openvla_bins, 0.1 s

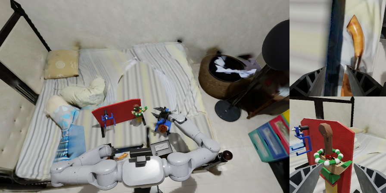R 76 126 1300, -85 -29 44, 49 -73 48, 45. L -284 506 1337, 12 34 93, 26 90 -36, 31. Camera 1524, -2 -55 -84

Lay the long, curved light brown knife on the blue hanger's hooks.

128 128 128 128 128 128 143 122 136 132 126 126 132 131
